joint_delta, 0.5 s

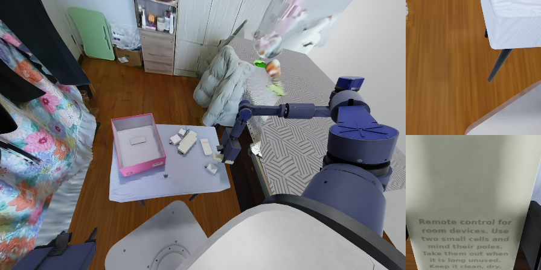R joints -21 13 13 -116 83 71 -16, 290 -468 99, -20 17 -97, 78 -57 -26, 48. L joints 73 77 -32 -125 16 75 -27, 346 160 116, 54 -34 -77, -53 -85 1, 82. Base. Head -40 62. Camera 205 -47 745, 32 -51 -80, -59 -76 25

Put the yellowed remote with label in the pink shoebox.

R537499509448470559514490 B500500500
